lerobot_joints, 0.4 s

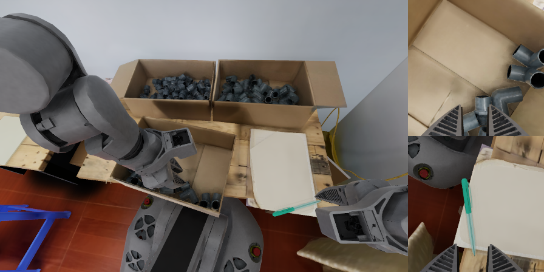R joints -16 -70 -71 -104 -10 -5 78, 295 -306 112, 20 6 -98, 86 47 20, 34. L joints -23 28 119 -93 -121 59 16, 242 54 83, 11 -11 -99, -77 -63 -1, 29. Base. Camera 148 -101 571, 43 25 -87, 38 -92 -8
{"right_j1.pos": -16.4, "right_j2.pos": -70.3, "right_j3.pos": -71.0, "right_j4.pos": -104.3, "right_j5.pos": -9.6, "right_j6.pos": -4.8, "right_j7.pos": 78.4, "right_grip.pos": 28, "left_j1.pos": -22.9, "left_j2.pos": 27.7, "left_j3.pos": 118.6, "left_j4.pos": -93.3, "left_j5.pos": -121.0, "left_j6.pos": 59.3, "left_j7.pos": 16.0, "left_grip.pos": 24, "forward.pos": 0.0, "left.pos": 0.0, "turn_left.pos": 0.0}

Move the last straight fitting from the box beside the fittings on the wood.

{"right_j1.pos": -16.4, "right_j2.pos": -70.3, "right_j3.pos": -71.0, "right_j4.pos": -104.3, "right_j5.pos": -9.6, "right_j6.pos": -4.8, "right_j7.pos": 78.4, "right_grip.pos": 29, "left_j1.pos": -20.2, "left_j2.pos": 25.3, "left_j3.pos": 118.4, "left_j4.pos": -90.1, "left_j5.pos": -117.2, "left_j6.pos": 60.0, "left_j7.pos": 12.2, "left_grip.pos": 25, "forward.pos": -0.2, "left.pos": 0.1, "turn_left.pos": 0.0}
